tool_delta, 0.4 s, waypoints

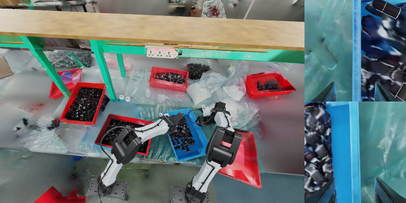R 345 808 483, -26 88 39, 96 20 19, 42. L 108 809 430, 1 89 45, 96 -14 25, 42. Camera 887, 1 77 64, 100 -1 0

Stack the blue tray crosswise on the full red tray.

R483500539500500500501 L481504539500500501501
